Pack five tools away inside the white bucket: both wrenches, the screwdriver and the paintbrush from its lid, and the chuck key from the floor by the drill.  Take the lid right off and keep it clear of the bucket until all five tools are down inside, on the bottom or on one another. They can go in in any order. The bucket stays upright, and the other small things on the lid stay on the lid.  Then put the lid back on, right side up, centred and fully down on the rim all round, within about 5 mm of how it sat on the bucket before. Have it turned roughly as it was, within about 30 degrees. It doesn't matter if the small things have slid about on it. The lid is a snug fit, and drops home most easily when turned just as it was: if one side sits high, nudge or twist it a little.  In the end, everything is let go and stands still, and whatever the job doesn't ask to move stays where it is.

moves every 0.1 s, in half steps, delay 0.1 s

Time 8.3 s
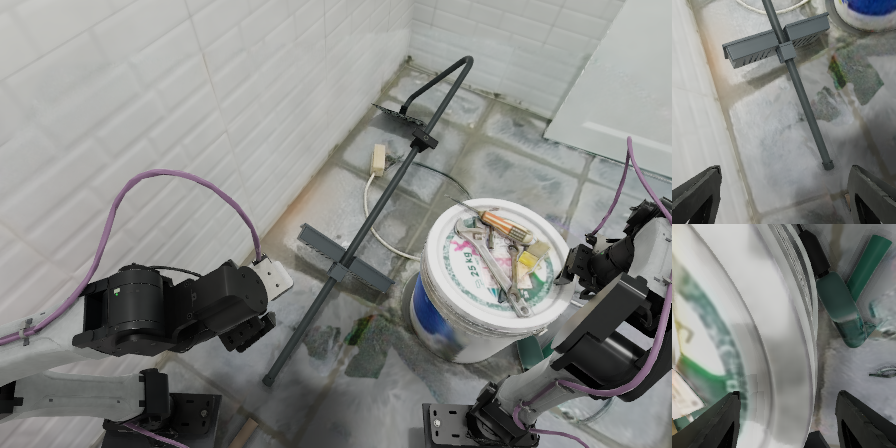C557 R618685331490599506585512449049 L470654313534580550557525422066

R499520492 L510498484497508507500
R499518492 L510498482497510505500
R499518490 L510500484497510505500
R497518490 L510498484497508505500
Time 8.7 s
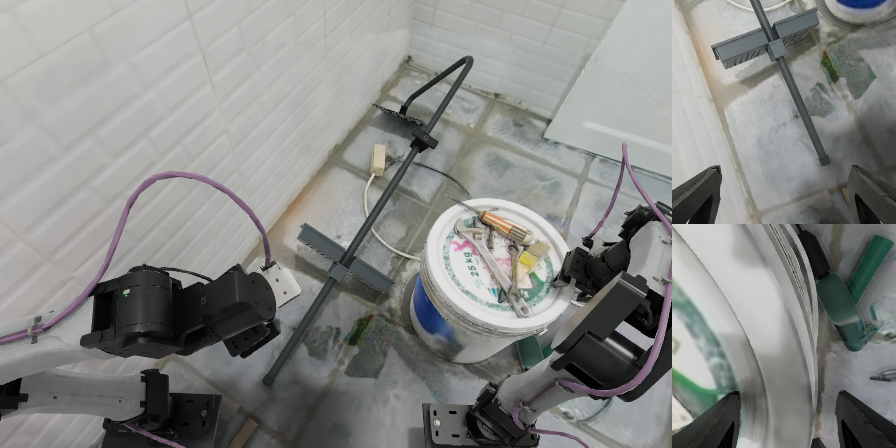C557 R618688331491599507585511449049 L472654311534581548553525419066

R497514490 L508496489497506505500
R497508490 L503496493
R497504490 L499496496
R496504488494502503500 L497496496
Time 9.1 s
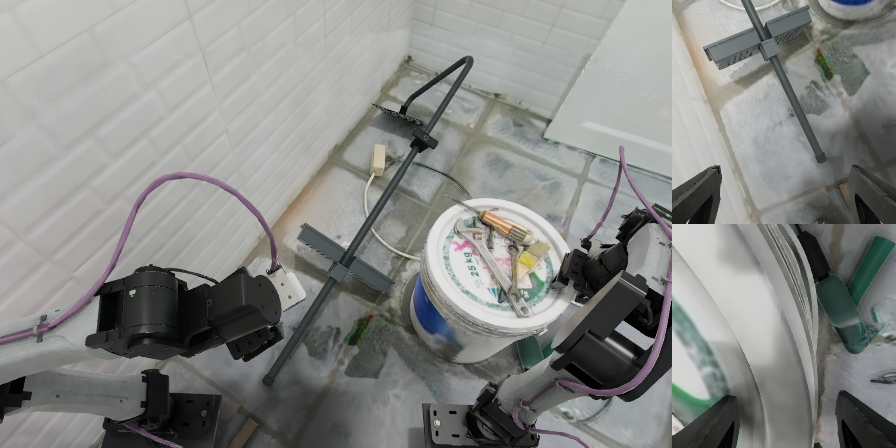C557 R619689331491599507585511449049 L473654310534582546551525418066

R496504488494502503500 L498496498
R494504489495502505500 L498496498
R494504489495502505500
R495502491495502505500
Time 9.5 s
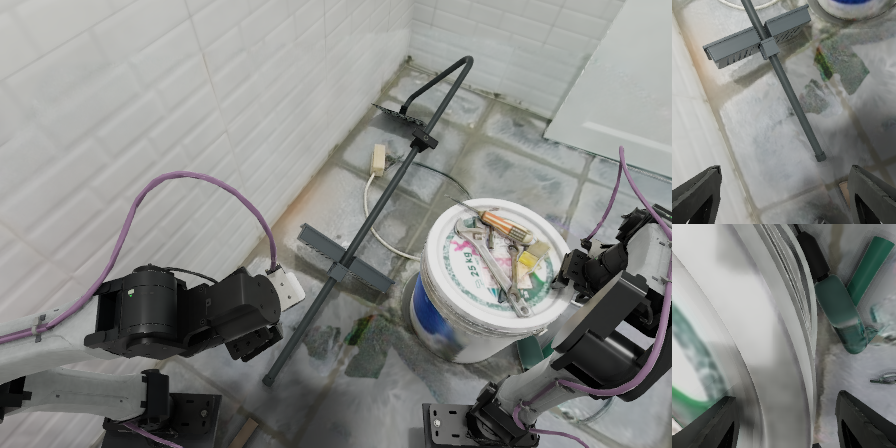C557 R619689331491599507585511449049 L473654310534582546551525418066

R495502491
R495502491
R495502493
R495502493
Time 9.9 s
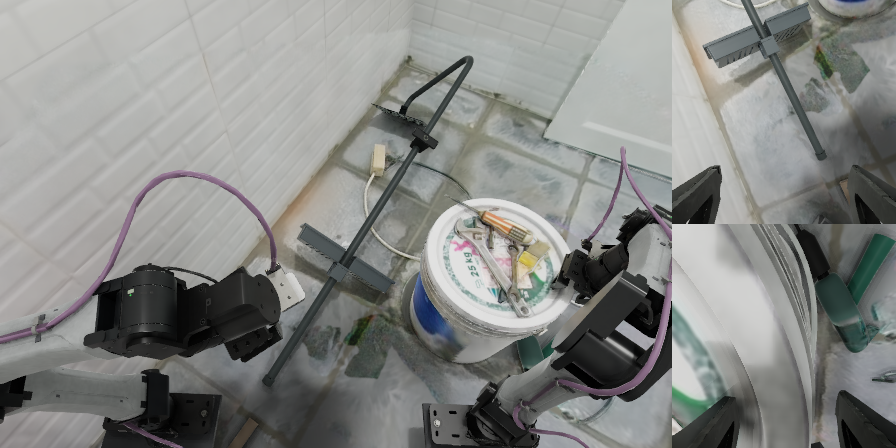C557 R619689331490599507585512448049 L473654310533583545551525417066

R495502495
R497502494
R497502494
R497502494
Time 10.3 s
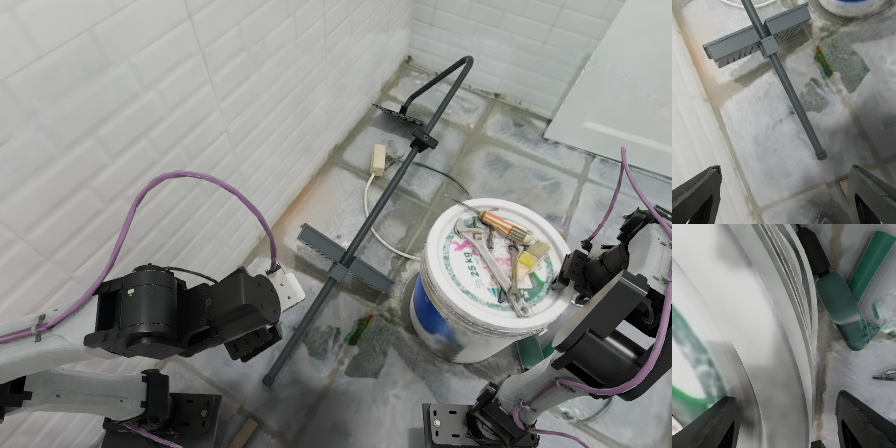C557 R619689330490599506585512448049 L473654310533583545551525417066

R497500496
R497498496
R497498496498498500460
R497498496500498500460
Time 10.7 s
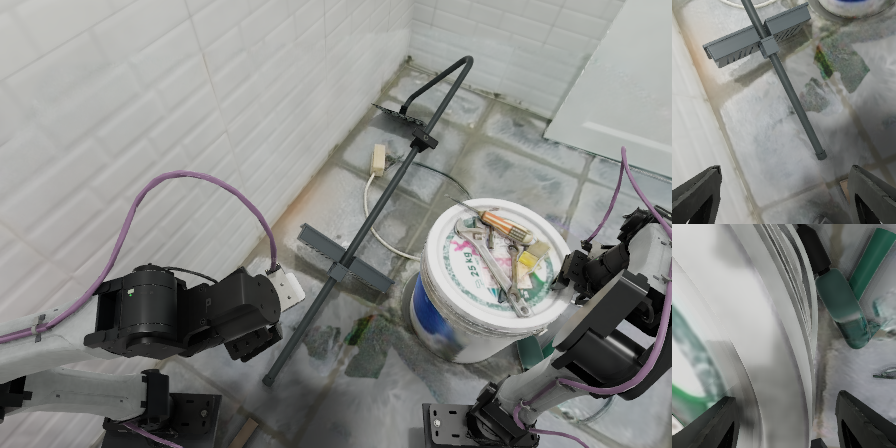C557 R618689330489599505584512448039 L473654310533583545551525417066

R504500497499500496471
R502502500500500498476
R502502500500500498476
R502502500500498498476
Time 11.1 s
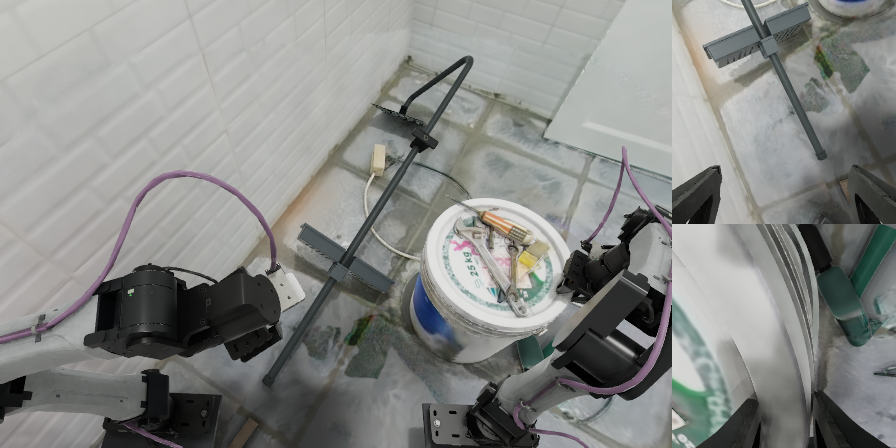C557 R618689330488599505584512448025 L473654310533583545551525417066

R490488514513500506490
R476474528524500515490
R471464534529500518490
R463454542533500522490
R462442542535500521490
R462430542536500523490
R462416542536500523490
R460402544535500521490
R460400546535498517490
R462402544535498515490
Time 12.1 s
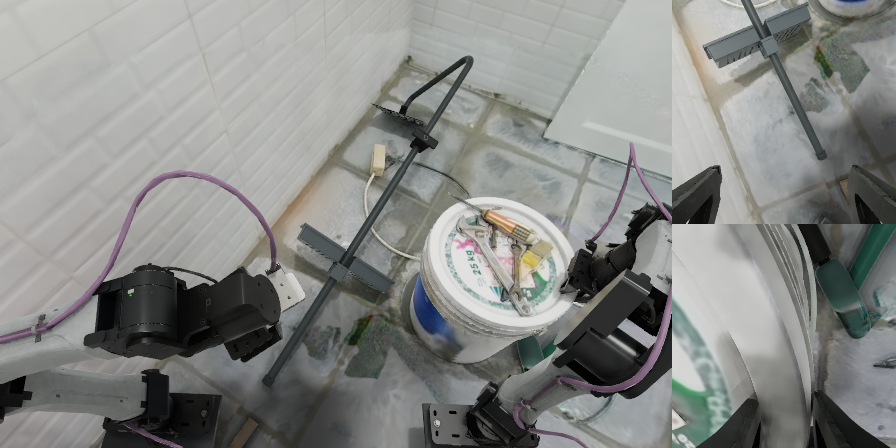C557 R618685329487599503584513447025 L473654310533583545551525417066

R465414539528498510490
R469424535521498507490
R469436539523498509490
R466442543528498510490
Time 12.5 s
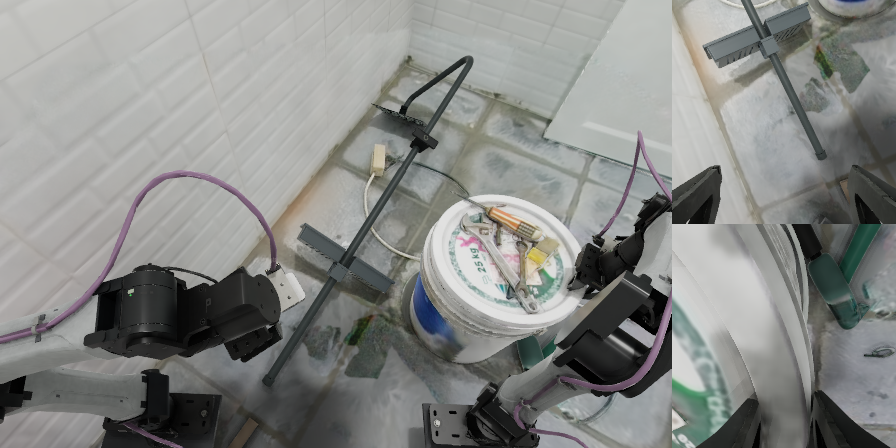C557 R619680328489599499584509446025 L473654310533583545551525417066

R464446546532498514490
R462444548536498513490
R462444548536498513490
R463444550536498513490
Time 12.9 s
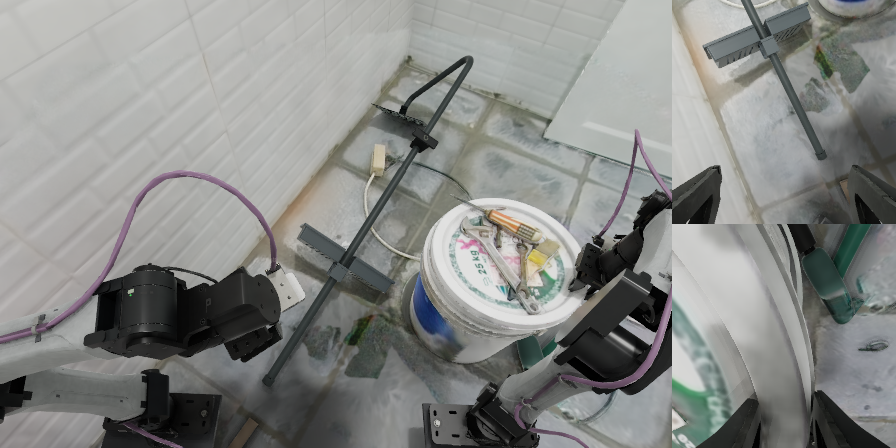C557 R619680327490599496584507446025 L473654310533583545551525417066

R464448548536498513490
R464456544535500515490
R461466536531500518490
R463476536527500520490
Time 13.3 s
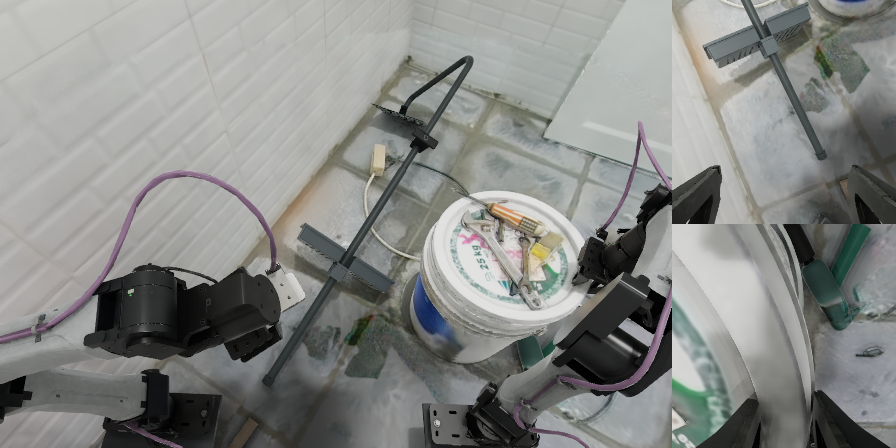C557 R619676329493600500585506447025 L473654310533583545551525417066

R467486535525500521490
R473492534523500519490
R478496531518500516490
R482496527516500512490
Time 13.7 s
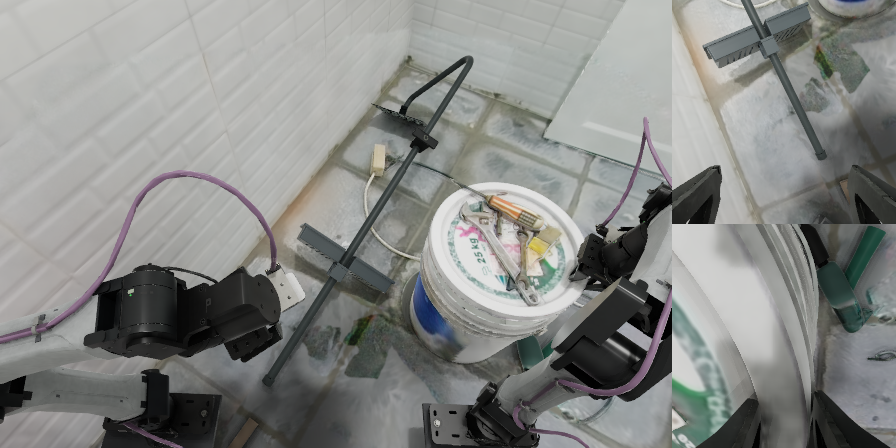C557 R617674330488599506584513447025 L473654310533583545551525417066

R487496522514500510490
R491498520511500508490
R492498515509500507490
R493498511507500505490
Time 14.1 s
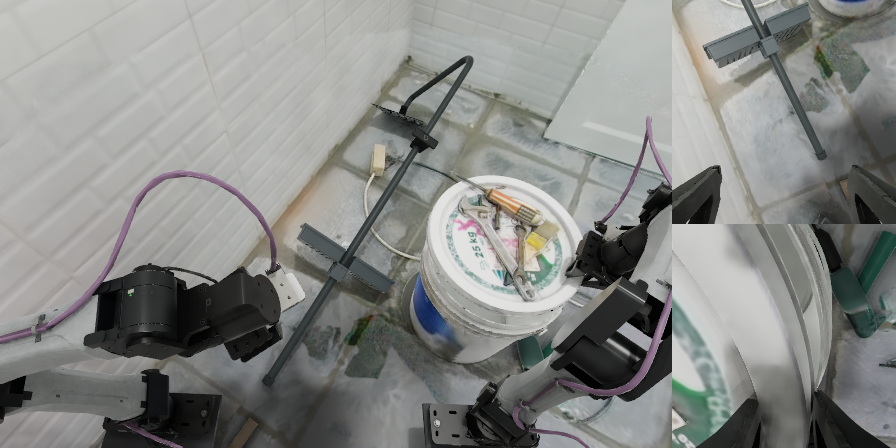C557 R616674332486599509584517448025 L473654310533583545551525417066

R493500509505500505490
R493500507505500505490
R493500507505500505490
R467500499503496504490
R440502488503490504490
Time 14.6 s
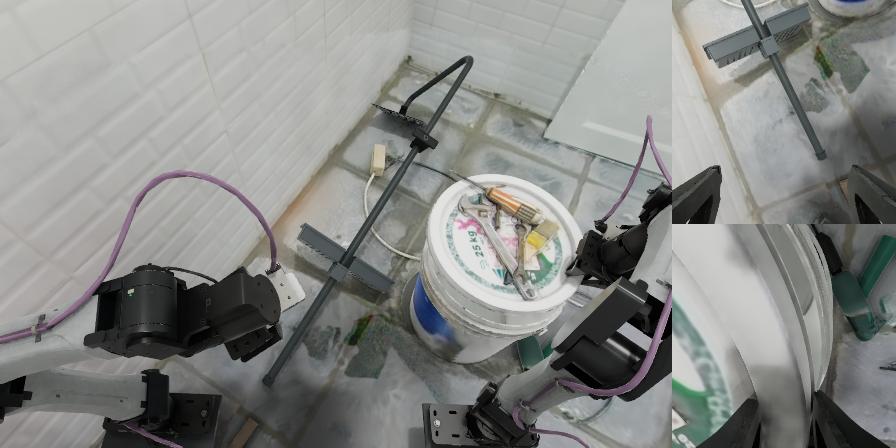C557 R616673332486599510584517449025 L473654310533583545551525417066

R416506480503486504490
R403508469499484506490
R405510469495486507490
R411514472495490507490
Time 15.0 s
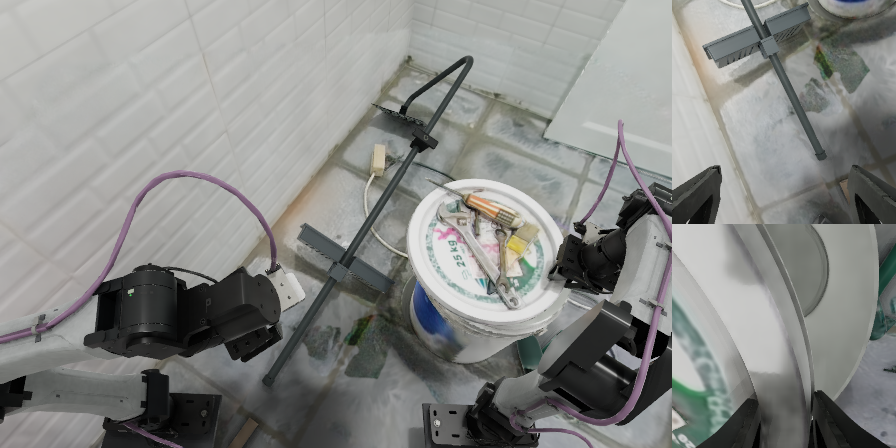C557 R603672329487599511590516459025 L473654310533583545551525417066

R415518472493492505490
R417518469493494505490
R419518469492494503490
R421518469492496503490
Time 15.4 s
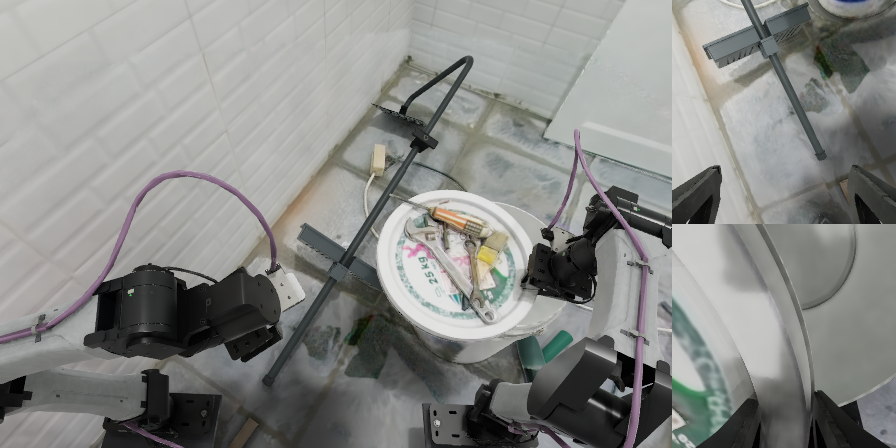C557 R589673326486599510593516468025 L473654310533583545551525417066

R421520469490496501490 L521506479497514507500
R425520470490496501490 L541514460494526513500
R427520472490498499490 L557520443489536520493
R432520475492498497490 L556526438487538522493
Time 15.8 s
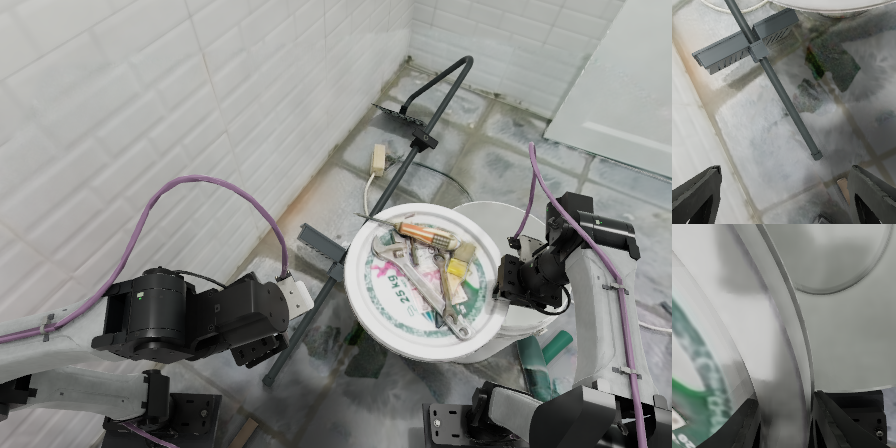C557 R577673321484598507596517477025 L477654306535584542543525413065

R432520477493500495490 L552526436485540524493
R435520481493500495490 L547526435485542524500
R437522485495500493490 L547526435486542526495
R440520490499502490490 L545528433486542528500
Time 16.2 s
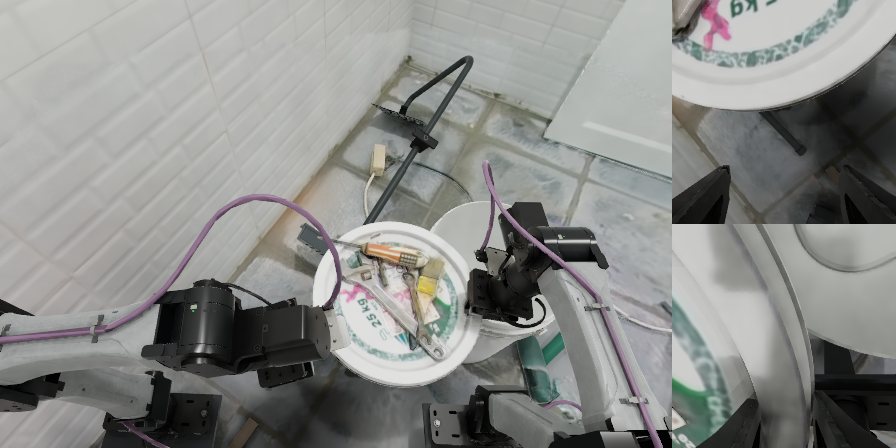C557 R561674313483598500598517486025 L490658295533590527519522404055

R445520500503502490490 L539528436488540526494
R454518506505504489490 L530526443487536524500
R464516517509508491490 L520522455489530522500
R482514529511510490490 L508516471492520517500
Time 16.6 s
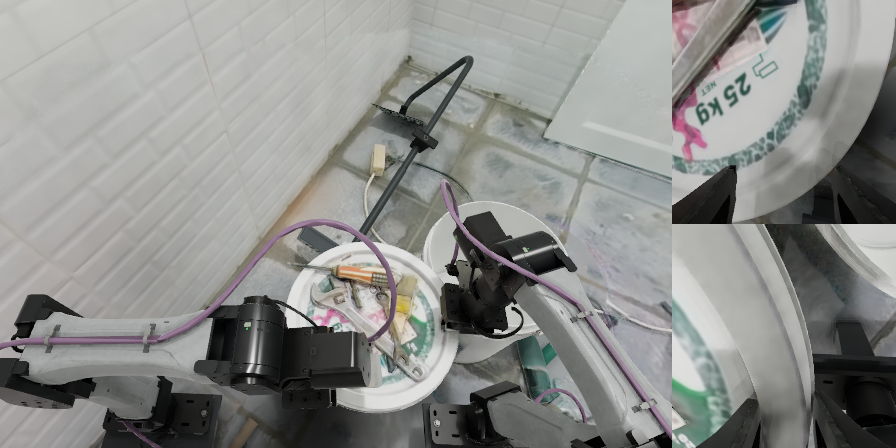C557 R552675308484598494598516491025 L497661287529594518501518402050

R485514536515510492490 L505514475494518517500
R483514539515506492490 L501514476494516517500
R479514539517504492490 L503514477494516515500
R480514541517500494490 L501516480494514515500
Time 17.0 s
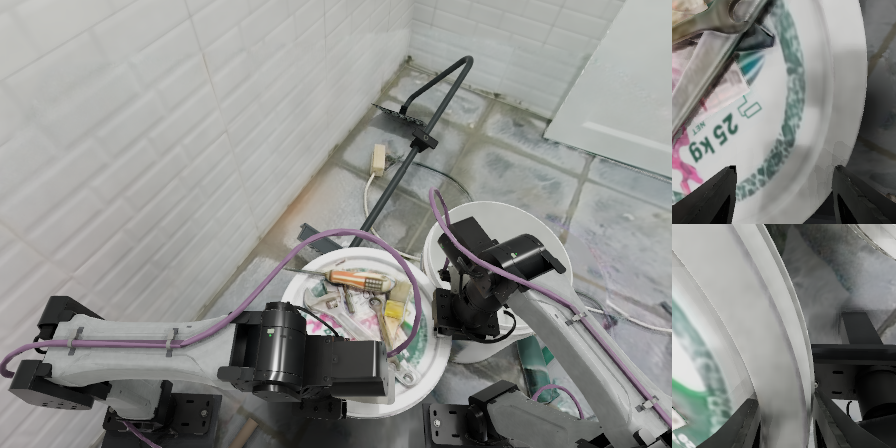C557 R549675305485599492598514489025 L501661284527595513492516402050

R482516545519502493490 L497516482496512515500
R483516549519502493490 L499514482496512515500
R481516549519502493490 L497514482496512515500
R479516551519502493490 L497514482496510513500
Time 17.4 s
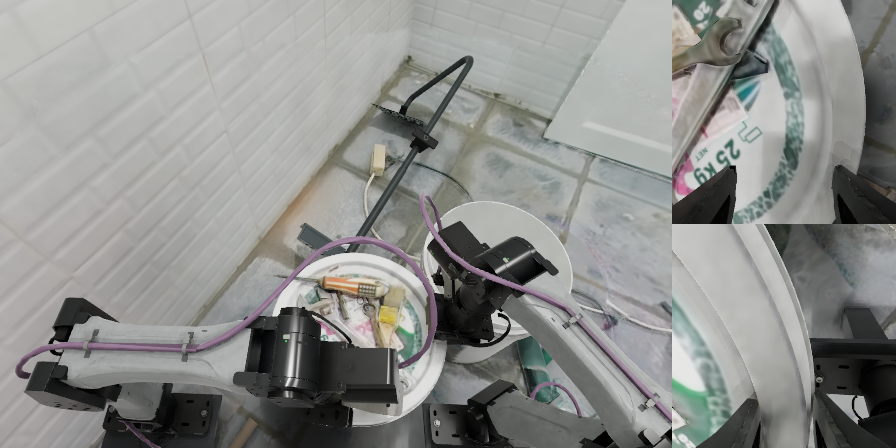C557 R546675303485599491599514491025 L503662282525596510486514402050

R484516555521502495490 L494514487496508513500
R486514559521502495490 L491512491495506511500
R490512560523504495490 L489510495497502510500
R490512560523502495490 L488510498497502510500
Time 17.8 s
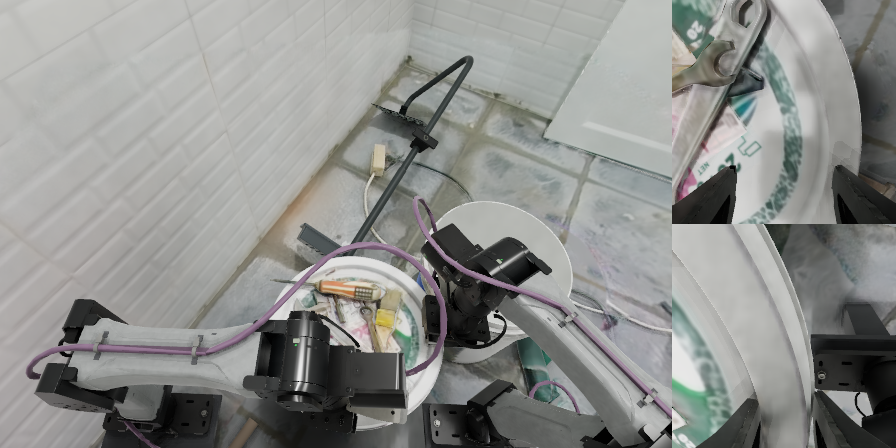C557 R545676302486598489599513491025 L504663280523597509482513403050

R490512560524502497490 L488510498497500508500
R490512560524500497490 L488510498497500508500
R490512560524500497490 L488510498499500508500
R490508554524500499490 L492508499499500506500
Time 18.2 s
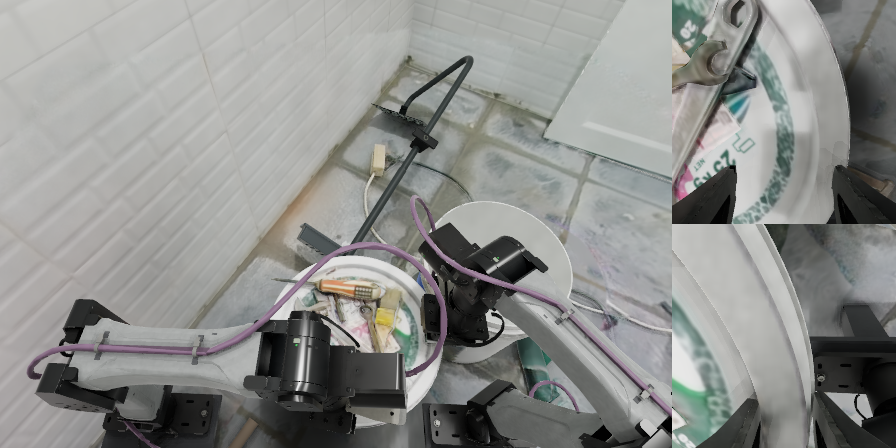C557 R545677304489599491599511491025 L503663280521597508481512402050

R490504546520500501490 L494506501
R491500534517500504490 L496504501
R490500526513500504490
R492500517508500503490
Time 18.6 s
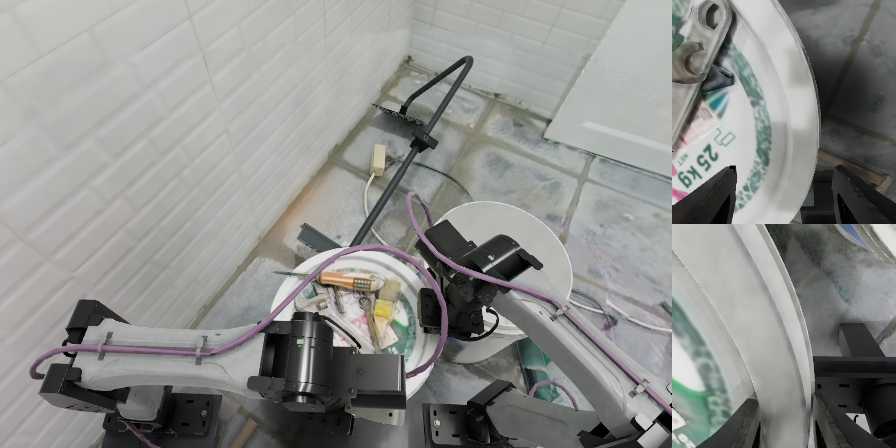C557 R545677309489599497599510492025 L503664279520598507481511402050

R495498511505500503490
R497498505
hold
hold
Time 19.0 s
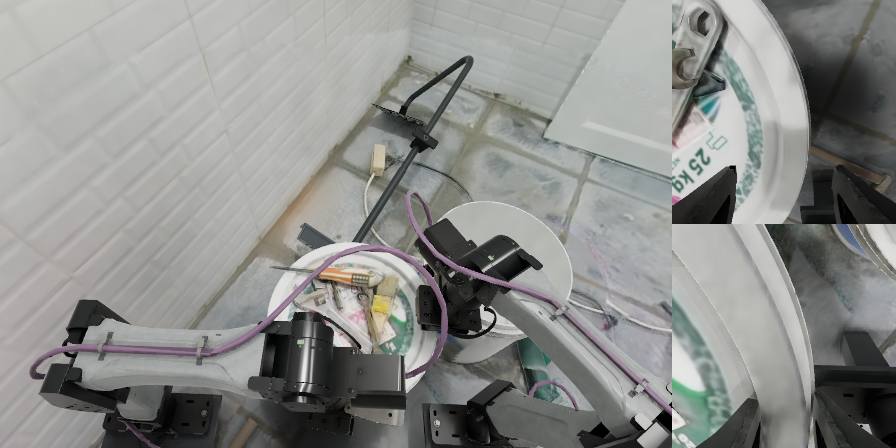C557 R544678310489599499599511492025 L502664279519598507481511402050

hold
L502496500
L502496500
L502496500
L502496502
L502496502
L502496500
L502496500
L502496500
L502516502
L502536500
L500534500
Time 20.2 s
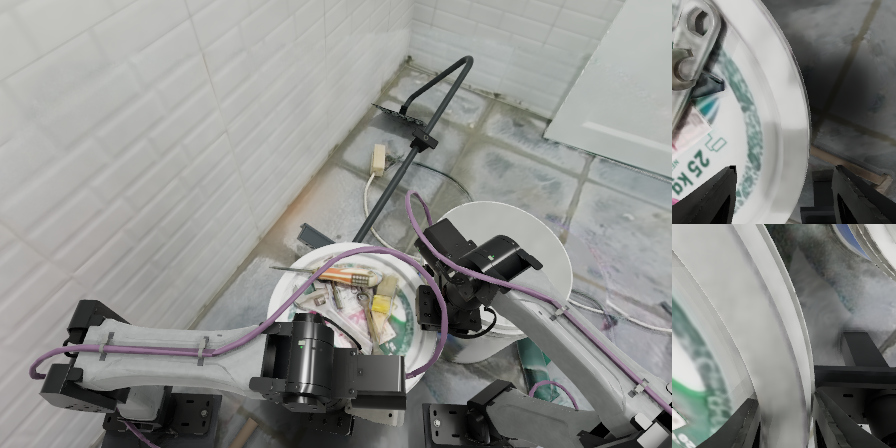C557 R544678310489599499599511492025 L502667279519598507481511402050

L504534499
L510528501
L506532501
L504520501
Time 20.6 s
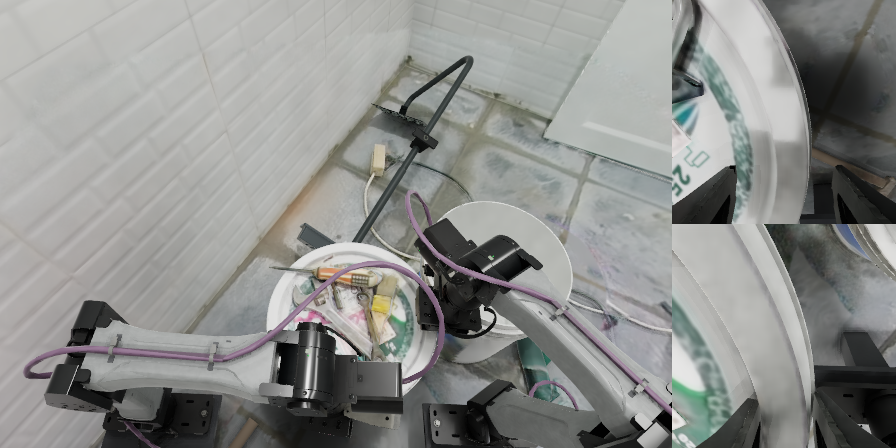C557 R544678310489599499599511492025 L502673279518598507481511402050

L506514499
L504510499
L502514500
L500514500
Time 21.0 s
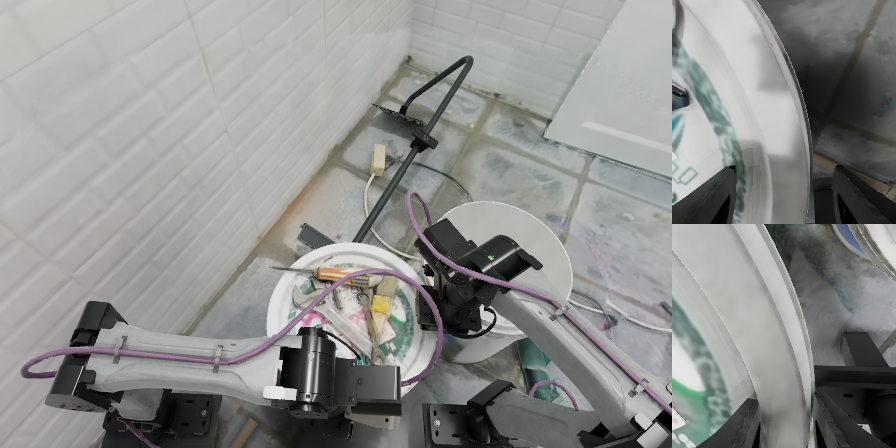C557 R544678310489599499599511492025 L502676279519598507481511402050

L500514500
L500514500
L500510500
L500504500
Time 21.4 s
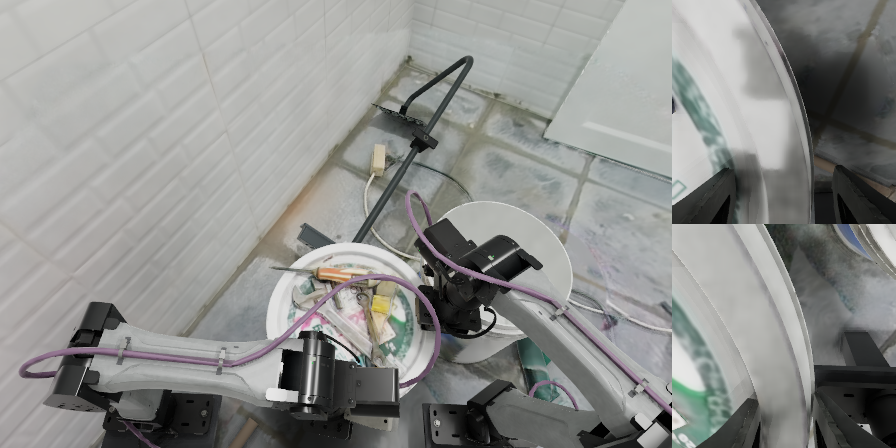C557 R544678310488599499599512492025 L502679279519598507481511402050

L500504500
L500504502
L498504500
L498504500
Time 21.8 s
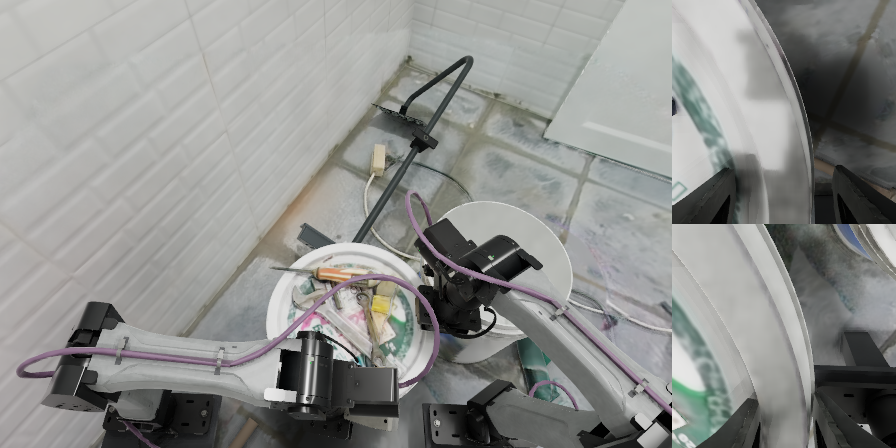C557 R544678310488599499599512492025 L503679279520598507481511402050

L498504500
L498504500
L498504500
L498504500
L498504500
L498504500
L498504500
L498504500
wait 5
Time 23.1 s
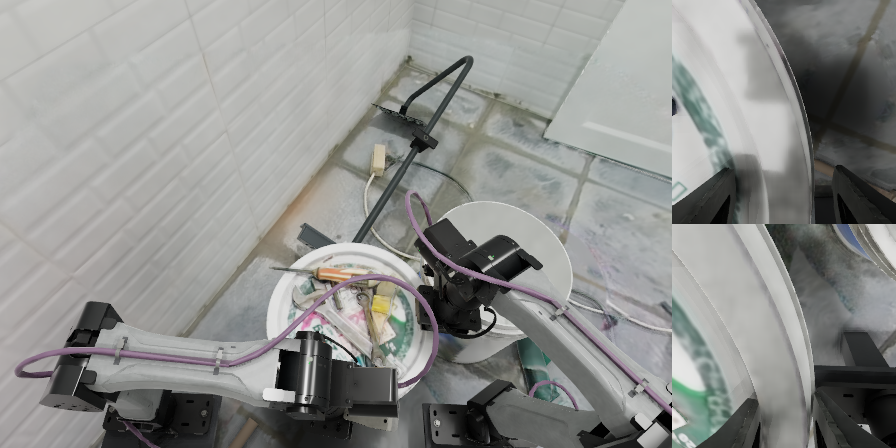C557 R544678310489599499599511492025 L503679279521598507481511402050

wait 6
L498502500500500502460
L498502500500500502460
L498502498498500502470
L500500502500500500478
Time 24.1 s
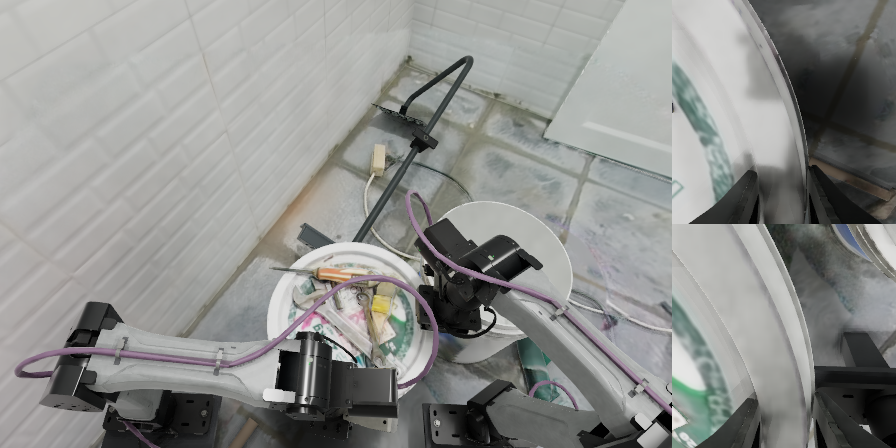C557 R544678310489599500599511492025 L503679279520598507481511403023

L500500502500500500478
L500500502500500500478
R513508492497500490490
R528516486494502483490
R542524480488502473490
R555530472485502466490
R566536468482502460490
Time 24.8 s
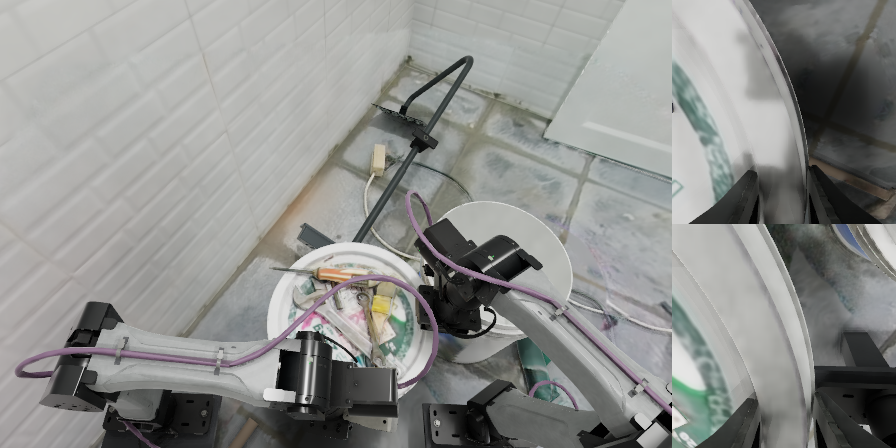C557 R544678310489599499599511492025 L503679279520598506481510402023

R576540465481502452490
R574536467481502454526 L501496504
R575532471483502454526 L501494508
R575530475485500454522 L501492510508500499490
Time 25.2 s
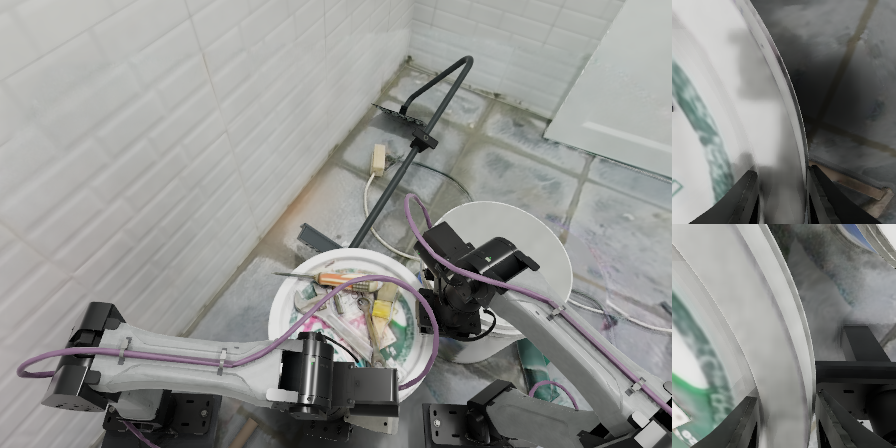C557 R543679309487599497599513491039 L502682277517599502480505402023

R587532471484500446500 L515472520512498488490
R593534471486500441500 L532454528519498475490
R595534470486500441500 L536452529518498473490
R593520473486502441500 L532454528519498475490
